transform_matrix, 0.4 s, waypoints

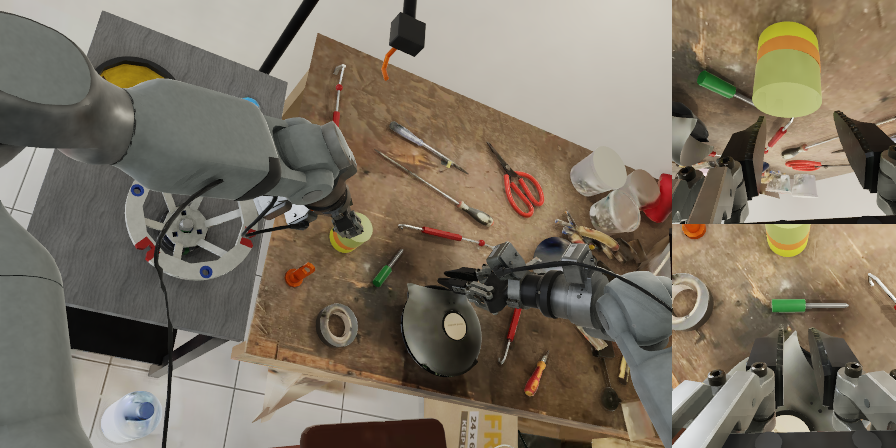R 421 -320 143, 26 39 -88, 82 -57 0, 19. L 505 -168 90, 21 -65 -73, 90 41 -11, 44. Camera 82 235 926, 40 -37 -84, 11 -89 44
right matrix: 0.501 0.825 0.262 0.421 0.728 -0.565 0.387 -0.320 0.467 -0.003 -0.884 0.143; gripper: 0.019
left matrix: -0.374 0.903 0.209 0.505 0.633 0.414 -0.654 -0.168 -0.677 -0.112 -0.727 0.090; gripper: 0.044

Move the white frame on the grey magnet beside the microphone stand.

left matrix: -0.733 0.649 0.204 0.511 0.413 0.663 -0.625 -0.135 -0.541 -0.374 -0.754 0.110; gripper: 0.042
